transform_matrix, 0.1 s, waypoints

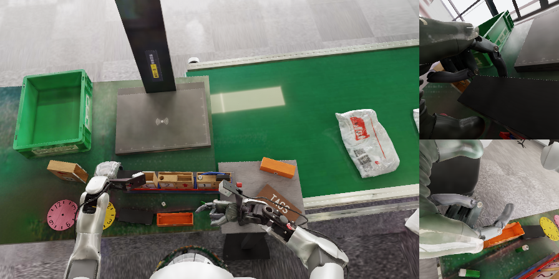R 288 -28 210, -64 73 25, 59 67 -45, 70, tips 22 101 125, 22 183 122, 2 108 56, -15 114 66, -36 110 60. L 477 329 121, 1 0 -100, -100 3 -1, 51, tips 21 -105 128, 23 -168 128, 2 -109 60, -15 -115 69, -37 -114 64. Camera 73 -34 1300, 43 -1 -90, -3 -100 -1
right matrix: 0.499 0.585 -0.639 0.288 0.143 0.672 0.726 -0.028 0.855 -0.454 0.252 0.210; gripper: 0.070; thumb: 0.022 0.101 0.125; index: 0.022 0.183 0.122; middle: 0.002 0.108 0.056; ring: -0.015 0.114 0.066; little: -0.036 0.110 0.060
left matrix: -0.028 -1.000 0.011 0.477 -1.000 0.028 -0.005 0.329 0.004 -0.011 -1.000 0.121; gripper: 0.051; thumb: 0.021 -0.105 0.128; index: 0.023 -0.168 0.128; middle: 0.002 -0.109 0.060; ring: -0.015 -0.115 0.069; little: -0.037 -0.114 0.064

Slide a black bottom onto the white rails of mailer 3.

right matrix: 0.500 0.585 -0.639 0.288 0.141 0.673 0.726 -0.027 0.855 -0.453 0.254 0.209; gripper: 0.074; thumb: 0.022 0.102 0.124; index: 0.022 0.182 0.122
left matrix: -0.041 -0.999 -0.001 0.476 -0.999 0.041 -0.006 0.309 0.006 0.001 -1.000 0.121; gripper: 0.004; thumb: 0.022 -0.104 0.128
